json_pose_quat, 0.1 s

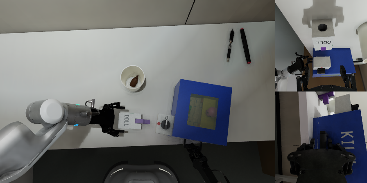R 393 -181 39, 84 45 -29, 35 -4 94, 30. L 491 77 146, -1 -65 -76, 100 -2 0, 70. Camera 444 10 866, 19 1 -98, 1 -100 -1
{"right": {"position": [0.393, -0.181, 0.039], "rotation": [0.253, 0.481, 0.643, 0.539], "gripper": 0.030}, "left": {"position": [0.491, 0.077, 0.146], "rotation": [0.241, 0.671, 0.657, -0.245], "gripper": 0.070}}

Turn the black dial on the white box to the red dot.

{"right": {"position": [0.373, -0.183, 0.054], "rotation": [0.232, 0.468, 0.697, 0.491]}, "left": {"rotation": [0.241, 0.670, 0.658, -0.244]}}
